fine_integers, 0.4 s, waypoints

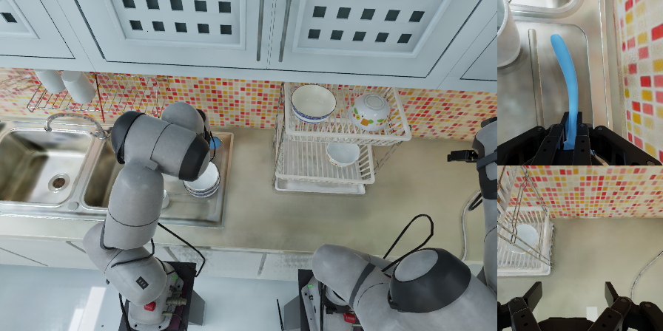R 348 -655 394, 48 -1 -88, -1 -100 0, 88. L 614 227 41, 38 10 -92, 92 -8 37, 15. Camera -156 -5 1109, 52 1 -85, 5 -100 2
34829,-65511,39358,30410,-212,7814,8791,61353,22728,4061,21162,19876,5265,1503

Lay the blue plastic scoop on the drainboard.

34830,-65510,39358,30409,-211,7815,8799,61157,22815,3823,21168,19878,5277,18
